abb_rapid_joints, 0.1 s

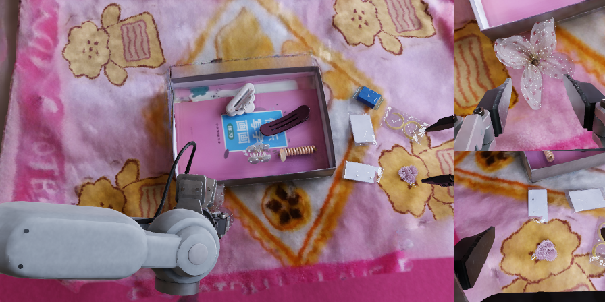R joints 5 26 -67 76 41 2 -53, 472 -250 132, 11 61 -79, 99 -17 0, 99. L joints -10 -43 90 -118 -117 -2 -57, 369 142 74, 37 -4 -93, -11 -99 0, 49. Camera 94 94 1064, 38 1 -93, 2 -100 0
T_ROB_R: MoveAbsJ [4.6,26.3,-66.6,76.3,41.3,1.8,-52.8], vmax, fine, tool0;
T_ROB_R: g_MoveTo 99.2;
T_ROB_L: MoveAbsJ [-10.1,-43.4,90.5,-117.7,-117.3,-2.5,-57.4], vmax, fine, tool0;
T_ROB_L: g_MoveTo 49.0;

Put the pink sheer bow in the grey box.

T_ROB_R: g_MoveTo 100.0;
T_ROB_L: MoveAbsJ [-9.6,-43.2,89.9,-117.7,-117.2,-2.2,-57.6], vmax, fine, tool0;
T_ROB_L: g_MoveTo 48.4;
